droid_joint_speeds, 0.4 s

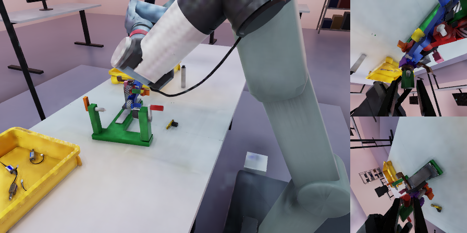R joints -74 -73 79 -93 39 -23 120, 426 -130 183, 27 71 -65, -47 -50 -73, 22. L joints -67 15 -43 -95 27 87 -117, 397 -98 198, 38 -31 -87, 66 75 2, 35. Camera -87 676 538, 33 -77 -54, -92 -39 -1

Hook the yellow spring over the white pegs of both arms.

[0.03, -0.16, -0.05, -0.11, -0.04, -0.05, -0.03, 0.53, -0.01, 0.05, 0.05, -0.23, 0.05, 0.19, -0.05, 0.25]
